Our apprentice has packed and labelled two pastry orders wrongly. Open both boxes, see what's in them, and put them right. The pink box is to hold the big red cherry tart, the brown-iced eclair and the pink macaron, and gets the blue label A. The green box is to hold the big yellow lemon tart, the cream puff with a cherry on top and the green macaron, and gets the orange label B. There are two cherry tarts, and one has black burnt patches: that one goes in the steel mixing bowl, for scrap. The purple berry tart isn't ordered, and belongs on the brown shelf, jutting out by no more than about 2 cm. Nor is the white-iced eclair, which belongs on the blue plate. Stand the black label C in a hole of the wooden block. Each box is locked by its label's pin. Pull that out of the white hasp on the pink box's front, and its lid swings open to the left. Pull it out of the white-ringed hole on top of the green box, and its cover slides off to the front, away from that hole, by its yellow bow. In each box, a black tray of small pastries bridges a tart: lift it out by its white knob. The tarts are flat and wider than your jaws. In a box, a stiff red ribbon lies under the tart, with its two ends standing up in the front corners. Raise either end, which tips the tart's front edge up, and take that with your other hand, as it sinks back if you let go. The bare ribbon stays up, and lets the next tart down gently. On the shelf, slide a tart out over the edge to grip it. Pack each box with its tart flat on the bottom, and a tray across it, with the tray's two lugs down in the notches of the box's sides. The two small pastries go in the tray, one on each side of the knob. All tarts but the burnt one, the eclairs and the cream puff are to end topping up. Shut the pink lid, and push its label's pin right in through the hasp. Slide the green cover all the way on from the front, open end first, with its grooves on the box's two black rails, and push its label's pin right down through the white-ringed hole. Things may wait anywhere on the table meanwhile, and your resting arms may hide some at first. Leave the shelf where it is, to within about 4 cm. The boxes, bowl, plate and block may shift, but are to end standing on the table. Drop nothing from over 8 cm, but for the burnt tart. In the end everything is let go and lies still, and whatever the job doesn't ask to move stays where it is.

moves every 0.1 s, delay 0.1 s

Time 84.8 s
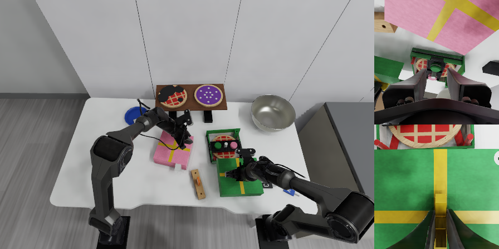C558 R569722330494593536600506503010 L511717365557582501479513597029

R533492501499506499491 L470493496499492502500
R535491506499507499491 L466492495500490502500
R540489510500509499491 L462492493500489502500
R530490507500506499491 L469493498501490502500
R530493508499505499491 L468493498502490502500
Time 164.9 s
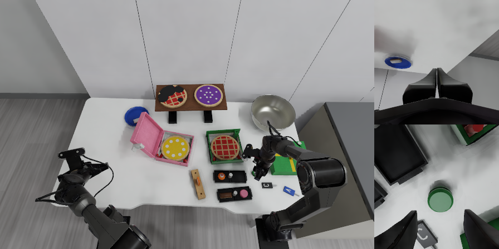C558 R590734338500600499550501587046 L417700329483578560404499474000

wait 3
R499509498
R499517497499501500500
R499517496
R500518495
R501517495499500499500
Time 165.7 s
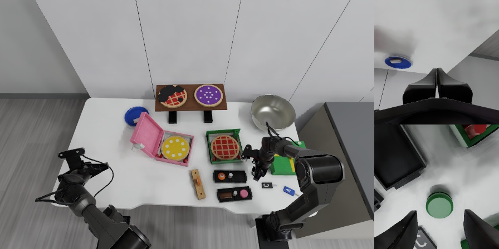C558 R590739338499600500550501586046 L417700329483578560404499474000

R502514495
R501513495
R501513495
R501511495
R501510495
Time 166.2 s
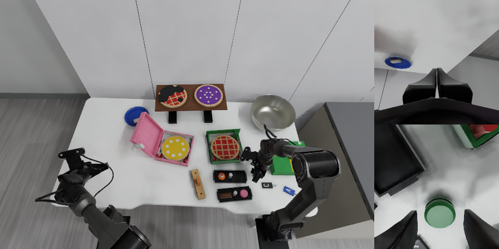C558 R589742338499600500550500586046 L417700329483578560404499474000

R501511494
R501511494
R501507496
R501503498
R501502497499500500495
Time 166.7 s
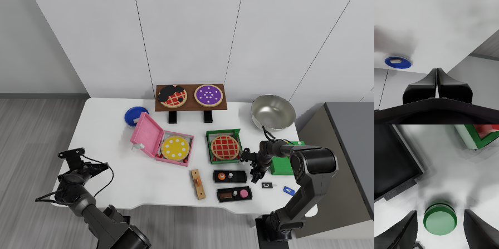C558 R589744338499600500551500586045 L417700329483578560404499474000

R500501498499500500495
R500502498499500500492
R501502497499500499492
R501501498499500499492
R500502498499500499492
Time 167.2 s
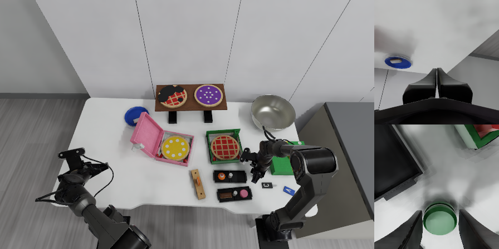C558 R589744338499600500551500586034 L417700329483578560404499474000

R500502498499499500492
R500502498499499500495
R500501498499499500495
R501501498499500499506
R500502498
